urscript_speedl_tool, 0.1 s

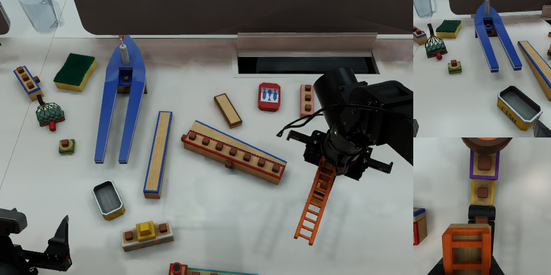R 227 608 361, 10 97 23, 91 1 -41, 31. L -279 597 251, 14 28 95, 99 0 -14, 89. Camera 719, 0 82 57, 100 0 0

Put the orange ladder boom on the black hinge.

speedl(in_tool([0.006, 0.018, 0.039, -0.06, 0.00, 0.15]), a=5) # right
rq_move(255) # right
speedl(in_tool([0.000, 0.000, 0.000, 0.00, 0.00, 0.00]), a=5) # left
rq_move(0) # left
